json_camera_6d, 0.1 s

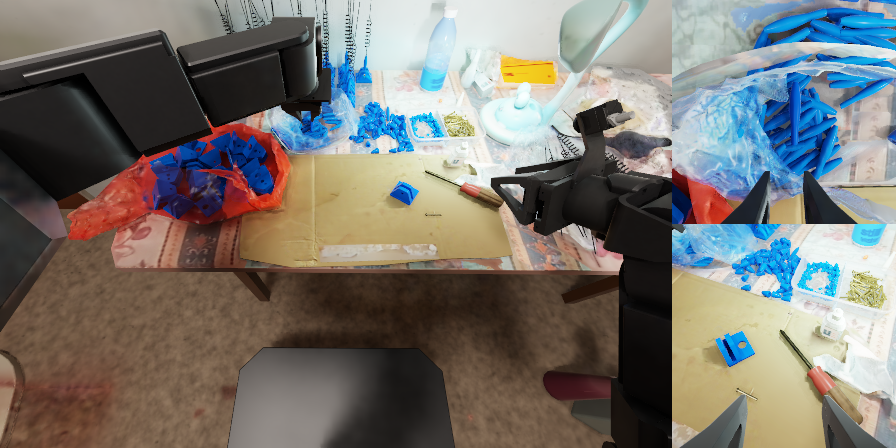R 252 -65 391, -35 -40 85, 91 -35 22, 44. L -61 -220 552, -2 23 97, 100 -1 2, 19. Base. Camera 445, 1 -50 -87
{"right": {"position": [0.252, -0.065, 0.391], "rotation": [-0.208, -0.850, -0.483, 0.912, -0.347, 0.219], "gripper": 0.044}, "left": {"position": [-0.061, -0.220, 0.552], "rotation": [-0.012, -0.973, 0.229, 1.000, -0.008, 0.022], "gripper": 0.019}, "base": [0.000, 0.000, 0.000]}

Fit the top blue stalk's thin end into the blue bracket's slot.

{"right": {"position": [0.252, -0.065, 0.391], "rotation": [-0.208, -0.850, -0.484, 0.912, -0.347, 0.219], "gripper": 0.044}, "left": {"position": [-0.060, -0.223, 0.550], "rotation": [-0.012, -0.974, 0.225, 1.000, -0.008, 0.022], "gripper": 0.020}, "base": [0.000, 0.000, 0.000]}
